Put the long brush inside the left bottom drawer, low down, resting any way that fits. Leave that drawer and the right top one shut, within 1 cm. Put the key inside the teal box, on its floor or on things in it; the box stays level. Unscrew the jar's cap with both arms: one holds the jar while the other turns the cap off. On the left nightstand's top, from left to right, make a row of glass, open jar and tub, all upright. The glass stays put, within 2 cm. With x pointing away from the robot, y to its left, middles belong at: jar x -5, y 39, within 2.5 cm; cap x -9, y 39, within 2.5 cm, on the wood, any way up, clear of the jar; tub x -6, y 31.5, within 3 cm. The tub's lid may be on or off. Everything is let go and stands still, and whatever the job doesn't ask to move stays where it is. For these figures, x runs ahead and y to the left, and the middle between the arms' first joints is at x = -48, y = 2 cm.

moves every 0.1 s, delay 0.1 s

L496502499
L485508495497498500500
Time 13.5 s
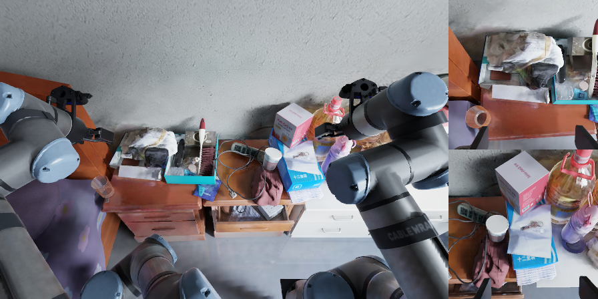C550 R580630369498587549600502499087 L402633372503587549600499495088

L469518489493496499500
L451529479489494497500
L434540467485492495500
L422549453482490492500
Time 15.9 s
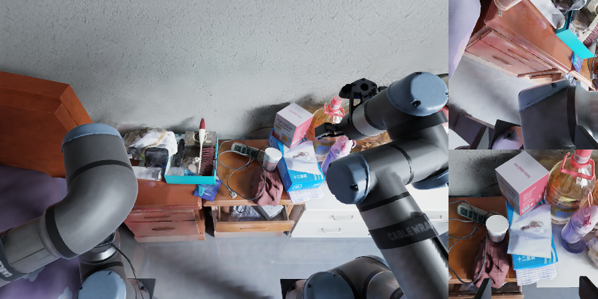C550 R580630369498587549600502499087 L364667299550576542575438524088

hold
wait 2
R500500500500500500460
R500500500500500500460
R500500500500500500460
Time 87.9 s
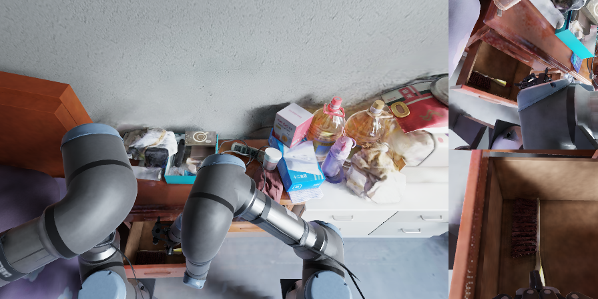C550 R428775338455589500496498600000 L364667299550576542575438524087

R500496499
R500498500
hold
hold
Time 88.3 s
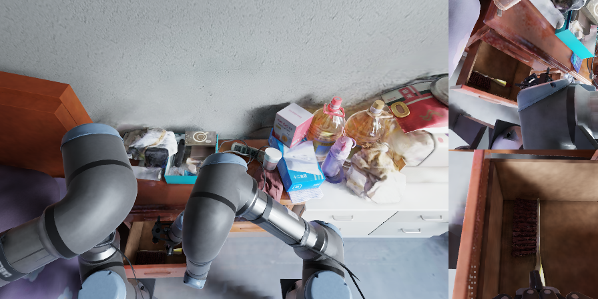C550 R428774338455590500496498600000 L364667299550576542575438524087

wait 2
R502499496501504502500
R505499493501508504500
R507498488502513506500
R511499485503516507500
R512500484503517507500
R513500483504519507500
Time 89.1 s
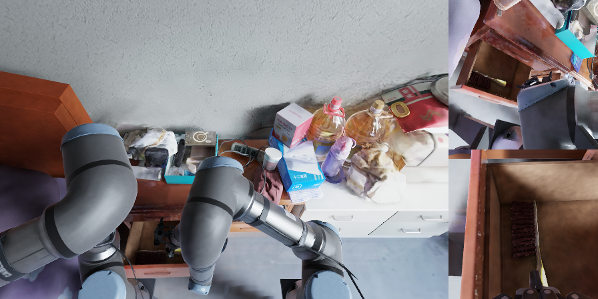C550 R429773335452587506506497600000 L364667299550576542575438524087

R514500482504519508500
R514499481504520508500
R514499481504521508500
R515499481504521508500
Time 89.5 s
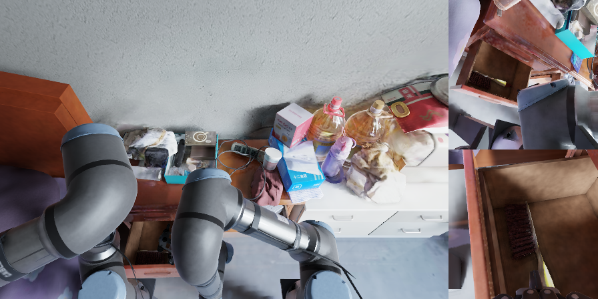C550 R433773331448584516522494597000 L364667299550576542575438524087

R515499481504521508500
R515499481504521509500
R515499481504521509500
R515499481504521509500
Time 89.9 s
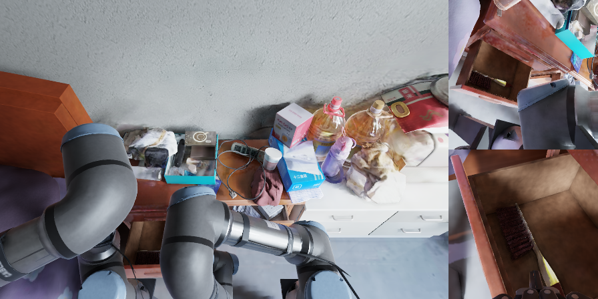C550 R436773327447580528539493592000 L364667299550576542575438524087

R515499481504521509500
R515499481504521509500
R515498481504521508500
R515498481504521508500
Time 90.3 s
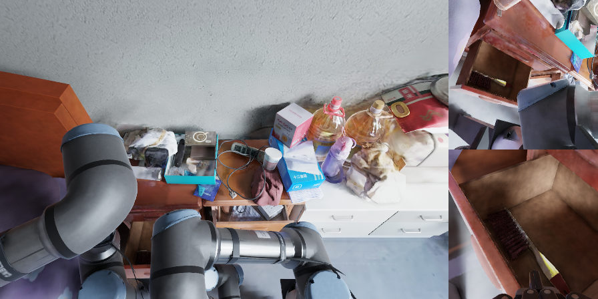C550 R440772322447575540555494583000 L364667299550576542575438524087

R516498481504521508500
R516499481504521508500
R516499481504521509500
R516499481504521509500
